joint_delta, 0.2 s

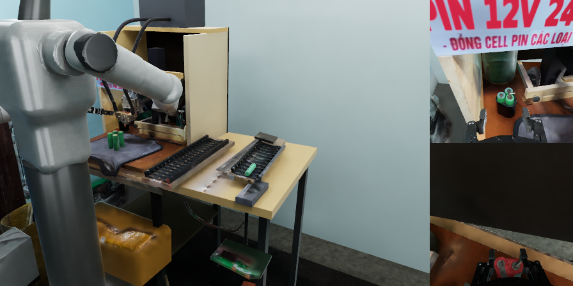R joints 63 -10 -93 -40 88 5 -25, 638 153 57, 78 39 -49, 41 -91 -6, 38. L joints 44 12 -16 -134 -21 22 2, 364 324 107, 94 7 -34, 7 -100 0, 56. Camera -418 -939 515, 71 60 -36, 65 -76 0

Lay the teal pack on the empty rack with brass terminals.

R500503515495514499499462 L500500500500500500500499
